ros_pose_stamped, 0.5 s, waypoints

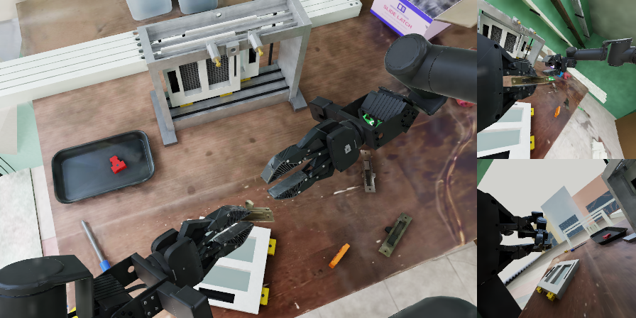R 366 -89 193, -22 97 -8, -51 -18 -84, 31. L 338 -23 166, 30 -90 -32, -68 4 -73, 22. Camera 155 50 783, 42 -15 -89, -34 -94 0
right_pose: {position: {x: 0.3656, y: -0.0887, z: 0.1927}, orientation: {x: -0.724, y: 0.129, z: 0.261, w: 0.626}}
right_gripper: {position: 0.0315}
left_pose: {position: {x: 0.3376, y: -0.0234, z: 0.1656}, orientation: {x: 0.390, y: -0.713, z: 0.572, w: 0.106}}
left_gripper: {position: 0.0219}

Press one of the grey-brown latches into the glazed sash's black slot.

right_pose: {position: {x: 0.3853, y: -0.1317, z: 0.1922}, orientation: {x: -0.789, y: 0.099, z: 0.148, w: 0.588}}
right_gripper: {position: 0.0301}
left_pose: {position: {x: 0.3157, y: 0.0015, z: 0.1467}, orientation: {x: 0.435, y: -0.772, z: 0.440, w: 0.145}}
left_gripper: {position: 0.0000}
